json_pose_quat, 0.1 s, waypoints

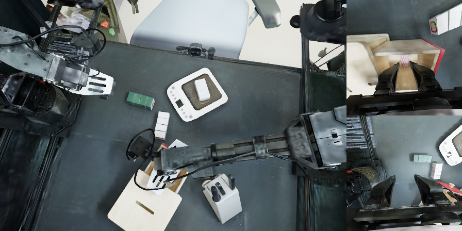R -38 -261 166, -25 0 -97, 5 100 -1, 54. L 149 -18 49, 4 0 -100, -92 38 -4, 27. Camera 178 -6 745, -29 -4 -96, -16 99 0
{"right": {"position": [-0.038, -0.261, 0.166], "rotation": [0.126, -0.023, -0.992, 0.002], "gripper": 0.054}, "left": {"position": [0.149, -0.018, 0.049], "rotation": [0.014, -0.557, 0.830, -0.012], "gripper": 0.027}}

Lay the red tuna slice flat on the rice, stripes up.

{"right": {"rotation": [0.124, -0.019, -0.992, 0.001]}, "left": {"position": [0.147, -0.017, 0.047], "rotation": [0.013, -0.558, 0.829, -0.015]}}
